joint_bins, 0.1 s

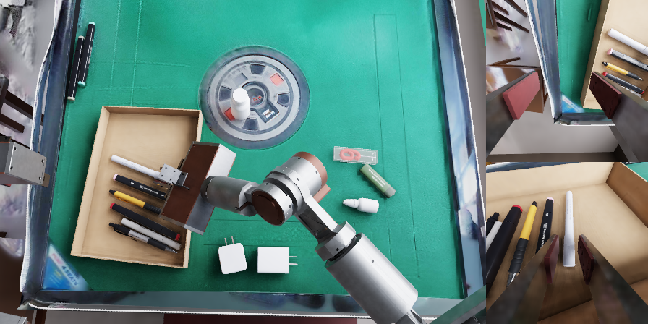R joints 140 -107 -135 -45 49 51 -34, 495 205 30, 26 69 -68, 94 -35 0, 21. L joints -117 -84 107 -110 -17 133 -25, 467 423 131, 0 0 -100, 0 -100 0, 60. Camera 350 26 763, 24 3 -97, 2 -100 -2

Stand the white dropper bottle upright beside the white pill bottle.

131 132 129 114 125 144 135 62 128 128 128 128 128 128 128 179
